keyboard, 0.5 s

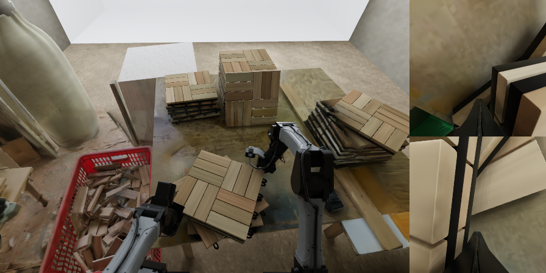R 220 774 468, -46 86 -24, 23 38 90, 0. L -111 764 270, 18 94 30, 40 -35 85, 0. Camera 825, -1 75 66, 100 1 0

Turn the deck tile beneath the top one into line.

R> d18 r4 s40 k1 e16 L> a16 w46 e17 j1
